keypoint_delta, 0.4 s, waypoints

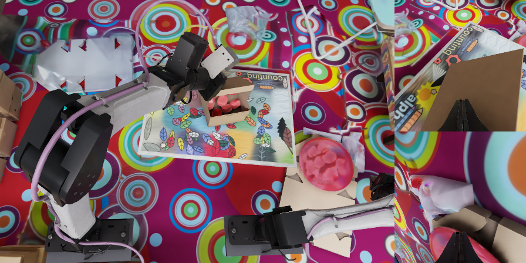R 687 860 180, 16 77 62, -20 64 -75, 0. L 111 597 398, 70 58 42, 53 -3 -85, 0. Camera 944, 6 93 37, 100 -7 0

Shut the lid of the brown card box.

R511522524505507491502505491 L507498474485516504483516503
